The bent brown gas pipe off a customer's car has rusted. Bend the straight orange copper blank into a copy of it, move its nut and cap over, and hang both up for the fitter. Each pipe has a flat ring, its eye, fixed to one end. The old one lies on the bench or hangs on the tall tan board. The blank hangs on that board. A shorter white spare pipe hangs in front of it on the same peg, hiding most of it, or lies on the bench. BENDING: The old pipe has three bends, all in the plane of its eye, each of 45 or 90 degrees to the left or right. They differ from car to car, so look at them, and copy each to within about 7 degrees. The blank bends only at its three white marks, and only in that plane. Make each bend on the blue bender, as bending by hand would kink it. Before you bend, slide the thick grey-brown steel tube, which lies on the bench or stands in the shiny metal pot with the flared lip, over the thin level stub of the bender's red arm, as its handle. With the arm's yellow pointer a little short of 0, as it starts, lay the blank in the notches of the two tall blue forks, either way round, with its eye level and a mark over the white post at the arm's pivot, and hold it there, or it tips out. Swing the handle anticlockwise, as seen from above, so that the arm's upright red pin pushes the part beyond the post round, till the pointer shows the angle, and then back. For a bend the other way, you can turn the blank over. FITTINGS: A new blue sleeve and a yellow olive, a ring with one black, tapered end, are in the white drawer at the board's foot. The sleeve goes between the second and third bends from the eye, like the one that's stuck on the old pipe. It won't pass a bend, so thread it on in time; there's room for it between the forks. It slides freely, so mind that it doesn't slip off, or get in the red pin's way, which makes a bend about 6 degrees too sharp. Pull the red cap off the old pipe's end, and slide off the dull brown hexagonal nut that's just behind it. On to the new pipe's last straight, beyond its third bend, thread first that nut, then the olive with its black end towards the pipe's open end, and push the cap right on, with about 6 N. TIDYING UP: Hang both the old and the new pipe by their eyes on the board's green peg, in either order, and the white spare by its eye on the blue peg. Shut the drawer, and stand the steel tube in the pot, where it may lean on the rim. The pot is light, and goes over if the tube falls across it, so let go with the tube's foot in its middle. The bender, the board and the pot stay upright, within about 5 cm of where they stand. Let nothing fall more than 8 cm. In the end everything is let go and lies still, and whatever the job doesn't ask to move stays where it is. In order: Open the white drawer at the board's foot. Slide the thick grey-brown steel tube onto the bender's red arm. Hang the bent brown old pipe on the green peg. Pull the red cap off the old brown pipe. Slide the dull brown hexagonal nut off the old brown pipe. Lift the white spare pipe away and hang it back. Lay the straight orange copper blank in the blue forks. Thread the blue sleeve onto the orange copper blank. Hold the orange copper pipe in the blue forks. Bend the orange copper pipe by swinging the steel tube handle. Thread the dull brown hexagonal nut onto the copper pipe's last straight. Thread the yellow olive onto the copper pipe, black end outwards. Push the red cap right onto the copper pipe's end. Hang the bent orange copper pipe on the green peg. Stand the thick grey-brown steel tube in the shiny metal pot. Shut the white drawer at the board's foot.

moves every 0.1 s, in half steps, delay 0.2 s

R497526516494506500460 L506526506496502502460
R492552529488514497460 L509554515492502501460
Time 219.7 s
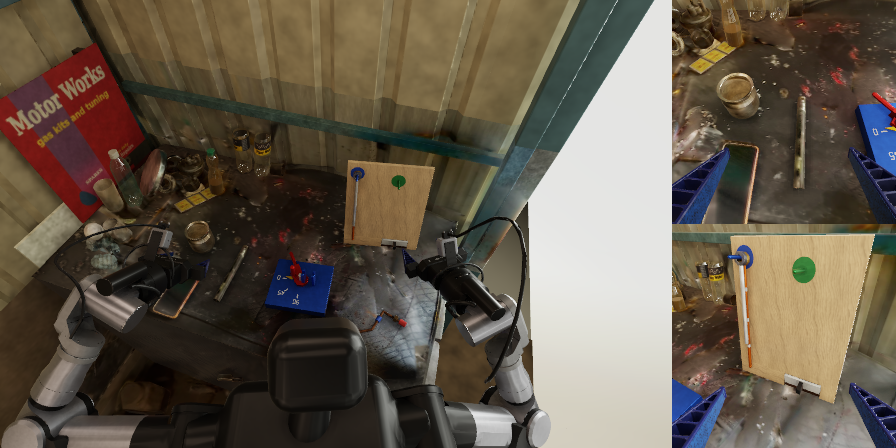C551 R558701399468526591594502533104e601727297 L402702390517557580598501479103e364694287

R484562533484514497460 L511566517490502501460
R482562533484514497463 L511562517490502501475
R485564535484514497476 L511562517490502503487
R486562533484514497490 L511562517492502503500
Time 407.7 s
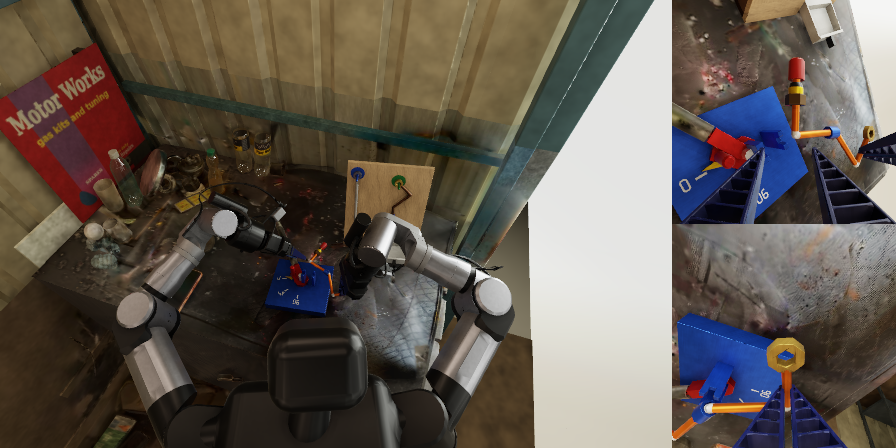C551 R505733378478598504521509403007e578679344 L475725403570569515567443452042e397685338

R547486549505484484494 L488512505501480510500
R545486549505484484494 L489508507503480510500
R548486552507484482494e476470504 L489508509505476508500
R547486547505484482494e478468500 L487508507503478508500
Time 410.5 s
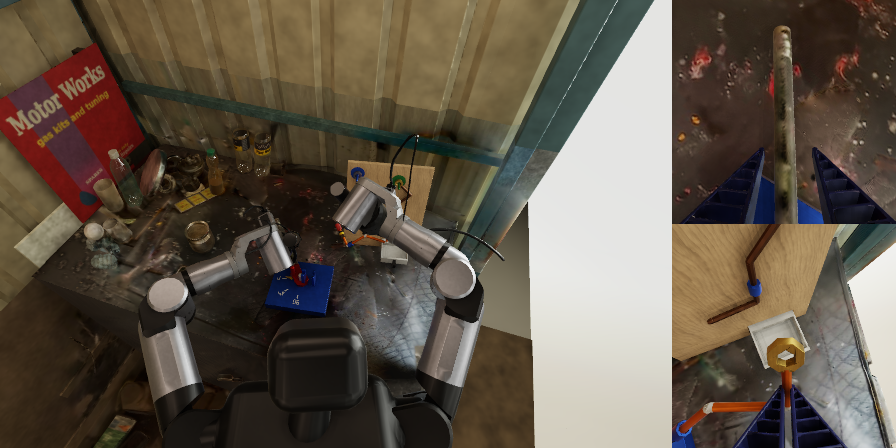C551 R541715416538583541587484453007e559661346 L459744429497576565589473536043e410681344

L496504500
L498504500
L498504500
L498504498
L496504498
L496504500
L496504500
L496504500
L496504500
L496504500
L496504500
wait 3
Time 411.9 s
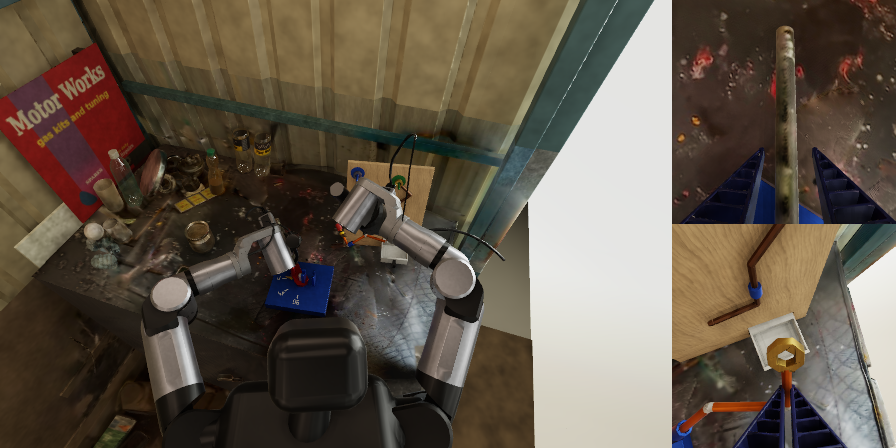C551 R541714417538583541587483453007e559661346 L459745430495576565589474538043e412682345

hold
R507492509503490490494 L497518516
R513486519507478480494 L494538530
R515484521508474476495 L496544532
R517482519508474474495 L498538528
R515480519508476476494 L499520516500500500460
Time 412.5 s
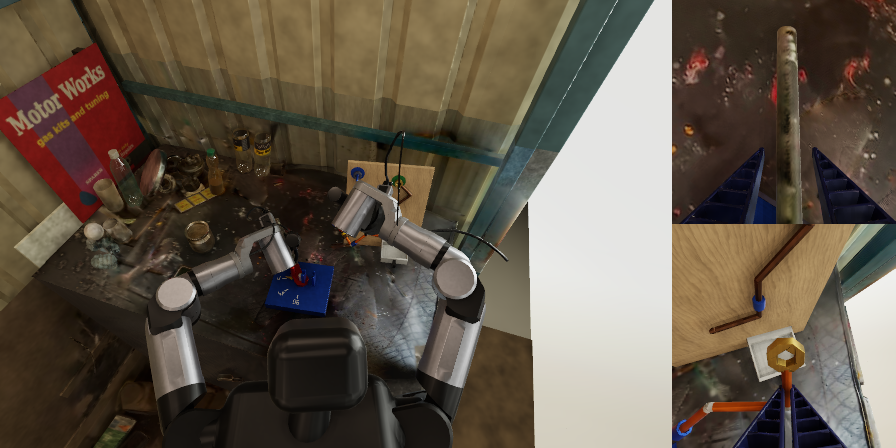C551 R542713419540579547589478460007e560660346 L458748433494576565589474538043e413684345

R515482517508476476494 L500508504498500500460
R515482517508474476494 L504498502500502498471
R515482517508474476494e530512494 L502498500500500498479
R515482517508474476494e532516494 L502498500500500500479
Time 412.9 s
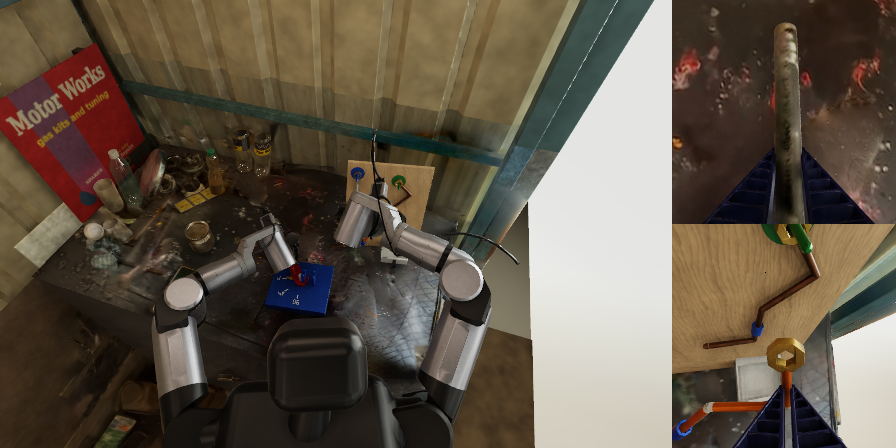C551 R545708424544568559590464474007e562659344 L457753436494576564589475538022e415687346

R513486513508476478494 L502498500500500500479
R513484513508476476494
R515484511508474476494
R515482511508474476494
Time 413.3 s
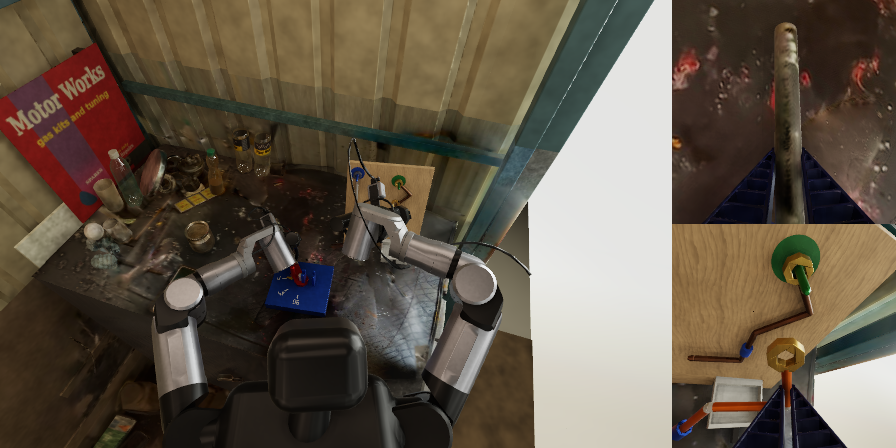C551 R549703428542554572585448490007e569661342 L457753436495576564589474538022e415687346

R515480511508476476494e541518487
R511482513508474476494e541522487
R513488511505478480494
R508494505503486488494
